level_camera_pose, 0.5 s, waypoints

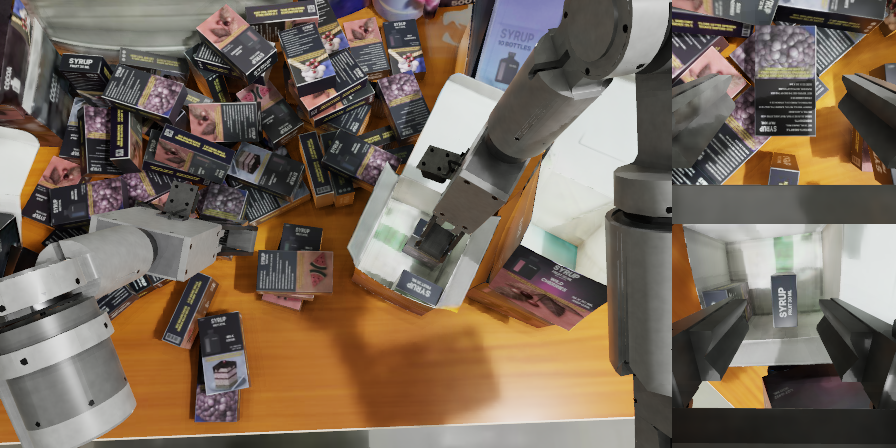R 135 567 169, -2 100 -1, 52 1 85, 47. L -141 638 186, 10 92 39, 98 -1 -22, 67. Camera 728, 2 96 28, 100 -2 0
R534642292498600499552501585047 L465659296510592539598499478067

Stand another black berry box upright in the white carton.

R526635293484599504570509571049 L467669299510591540597499477068
